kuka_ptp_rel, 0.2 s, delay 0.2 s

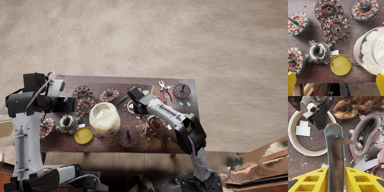R joints 43 123 100 -48 13 41, 378 1 84, 37 5 -93, 1 -100 -5, 17. L joints 12 76 97 -84 6 11, 270 349 318, 46 0 -89, -1 -100 -1, 94. Camera -82 -17 987, 52 1 -85, 3 -100 1

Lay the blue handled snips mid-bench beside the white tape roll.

R: PTP_REL {A1 0.54, A2 1.22, A3 1.65, A4 -0.89, A5 0.50, A6 1.03}
R: GRIP(0.0)
